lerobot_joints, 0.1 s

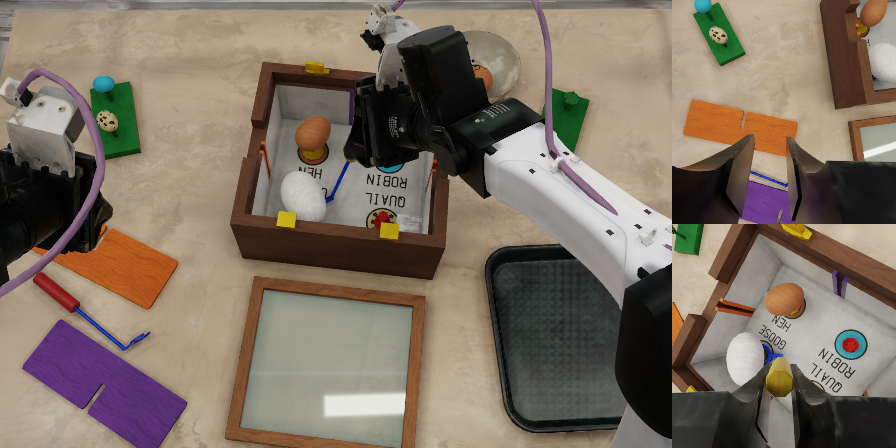R joints 29 108 83 -18 -14 14, 417 -28 137, 50 54 -67, 44 -83 -34, 17. L joints -2 63 55 -33 11 9, 310 270 202, 73 -21 -65, -27 -96 0, 30. Camera 0 2 855, 40 0 -92, -1 -100 0
{"right_j1.pos": 28.6, "right_j2.pos": 107.9, "right_j3.pos": 83.1, "right_j4.pos": -18.3, "right_j5.pos": -14.0, "right_j6.pos": 13.9, "right_grip.pos": 19, "left_j1.pos": -1.7, "left_j2.pos": 62.7, "left_j3.pos": 55.1, "left_j4.pos": -33.2, "left_j5.pos": 11.0, "left_j6.pos": 9.2, "left_grip.pos": 33}

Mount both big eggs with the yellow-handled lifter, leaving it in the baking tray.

{"right_j1.pos": 28.0, "right_j2.pos": 108.3, "right_j3.pos": 84.0, "right_j4.pos": -19.3, "right_j5.pos": -14.1, "right_j6.pos": 13.6, "right_grip.pos": 0, "left_j1.pos": -1.7, "left_j2.pos": 62.7, "left_j3.pos": 55.1, "left_j4.pos": -33.2, "left_j5.pos": 11.0, "left_j6.pos": 9.2, "left_grip.pos": 33}
